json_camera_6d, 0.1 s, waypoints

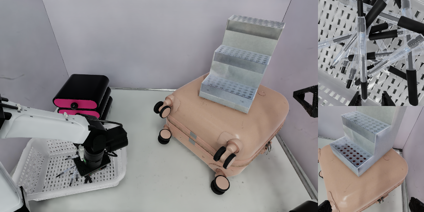R 371 -32 442, -16 -24 96, 98 -14 13, 91. L -247 235 680, -32 63 71, 76 -28 59, 24. Camera 685, 2 -76 -65
{"right": {"position": [0.371, -0.032, 0.442], "rotation": [-0.101, -0.960, -0.261, 0.982, -0.138, 0.128], "gripper": 0.091}, "left": {"position": [-0.247, 0.235, 0.680], "rotation": [-0.570, -0.724, 0.388, 0.757, -0.278, 0.591], "gripper": 0.024}}

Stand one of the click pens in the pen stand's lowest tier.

{"right": {"position": [0.371, -0.032, 0.441], "rotation": [-0.101, -0.960, -0.262, 0.982, -0.138, 0.128], "gripper": 0.091}, "left": {"position": [-0.253, 0.232, 0.685], "rotation": [-0.549, -0.757, 0.355, 0.751, -0.261, 0.606], "gripper": 0.023}}
